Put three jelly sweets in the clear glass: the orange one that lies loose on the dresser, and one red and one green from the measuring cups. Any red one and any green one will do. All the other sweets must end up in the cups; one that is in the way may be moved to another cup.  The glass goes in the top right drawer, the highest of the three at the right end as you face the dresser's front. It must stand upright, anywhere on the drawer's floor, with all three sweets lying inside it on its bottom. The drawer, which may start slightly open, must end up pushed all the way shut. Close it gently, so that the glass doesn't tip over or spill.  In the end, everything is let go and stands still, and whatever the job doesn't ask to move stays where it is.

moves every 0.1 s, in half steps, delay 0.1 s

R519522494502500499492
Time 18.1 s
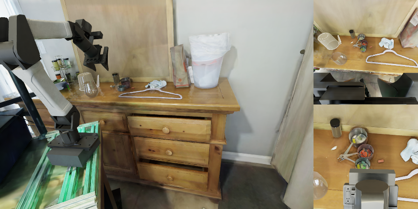C527 R421546460514568572598499482074

R539542488506502499492
R556566481508502498500
R556582478505500497500
R551580485507496496500
R530552497508492498500
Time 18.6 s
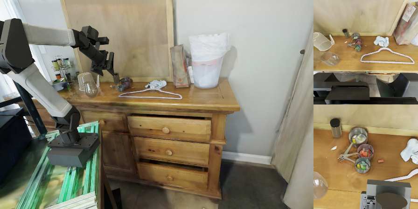C527 R432556456520566573597499475067

R531548499510492497500
R536550498513492495500
R546568488511494496500
R533558489506492499500
R530556492508492498500
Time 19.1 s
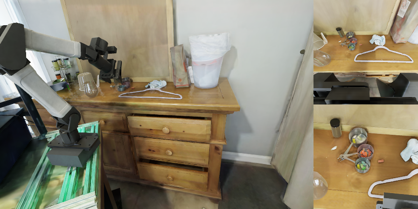C527 R441566453522562575596499473067

R533558498511490496500
R544580489510492497500
R530572488503494501500
R528568493504492500500
R532566496508492498500
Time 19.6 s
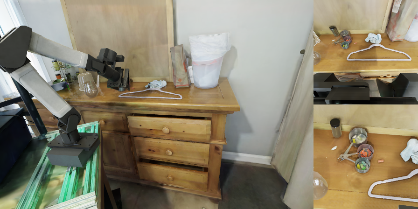C527 R449574452523557579596498473067

R545582486510494497500
R529572486504494500500
R525568488506492499500
R531562494509490495500
R543578487510494497500
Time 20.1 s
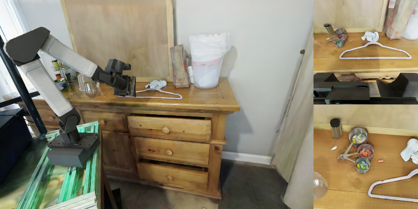C527 R459585450525552582596498472067

R524568485506494499500
R521564488506492499500
R527558492509490495500
R541574487509492495500
R524560485505494497500
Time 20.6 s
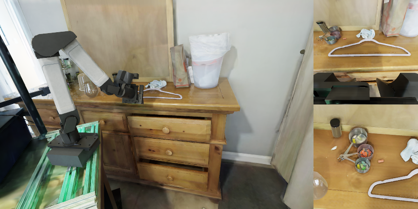C527 R468598447526549583595499470067

R524554489507492496500
R528552493509490495500
R540574485507492496500
R528556489505494497500
R532544496508492493500
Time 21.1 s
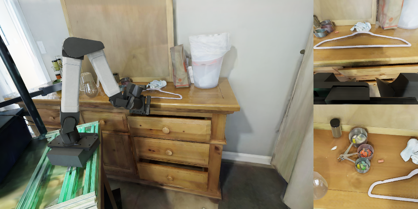C527 R475612444526549583595501470067

R539540501511490491500
R550560495510492492500
R529552491505494497500
R522554490505492497500
R528554493507492496500
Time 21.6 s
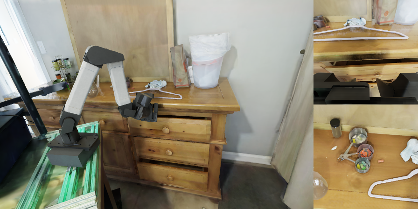C527 R484619443527544586596499471066

R543572490509494495500
R524558486504494500500
R519558489504494500500
R521554493506492499500
R527566492506494499500
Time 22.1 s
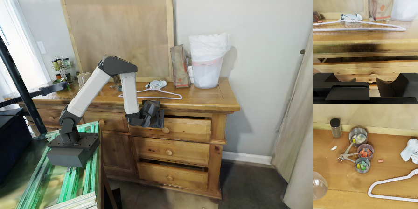C527 R494629443527539588596497471066

R516566484504494503500
R507558484504494503500
R504548491504494503500
R501544493503494501500
R495540491502494503500
